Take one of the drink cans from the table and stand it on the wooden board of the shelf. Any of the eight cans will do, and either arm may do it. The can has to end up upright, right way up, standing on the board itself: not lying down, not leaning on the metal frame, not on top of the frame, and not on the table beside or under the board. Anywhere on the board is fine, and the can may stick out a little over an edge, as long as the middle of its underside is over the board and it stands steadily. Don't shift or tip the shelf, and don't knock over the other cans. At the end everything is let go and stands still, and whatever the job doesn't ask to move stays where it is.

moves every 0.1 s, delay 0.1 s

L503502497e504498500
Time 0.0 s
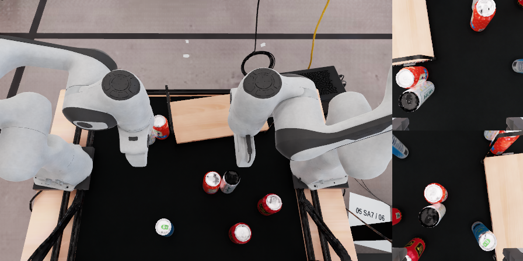C566 R532679322498600501496499600077e649597323 L464681323499600502502502400079e349596319

L511508488502501500500e516493500
L522518474504502500500e534487499
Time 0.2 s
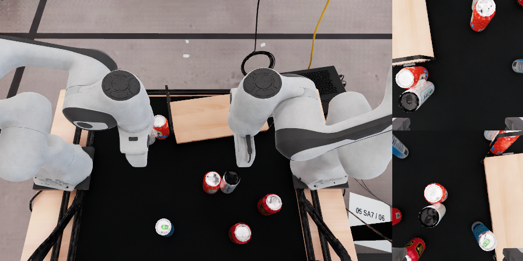C566 R532679322498600501496499600077e649597323 L465682322499600502502502400078e351596319

L530529459504503500500e552483497
L532537448503504499500e561484494
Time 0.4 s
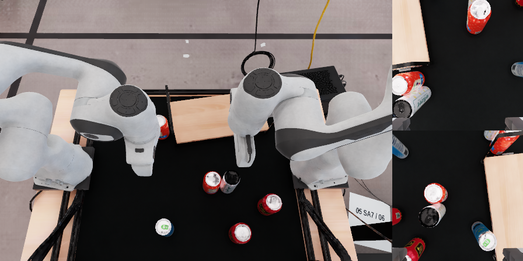C566 R532679322498600501496499600077e649597323 L470686315499600505500505400078e358593319

L527543438502505498500e565489490
L519548428500506499500e567495486
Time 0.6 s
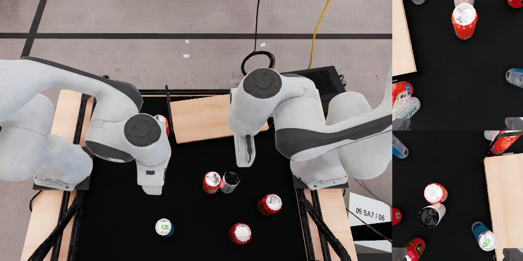C566 R532679322498600501496499600077e649597323 L476695304500600507496507400078e371590318

L509551424498506500500e566501483
L501548427496505501500e560506482
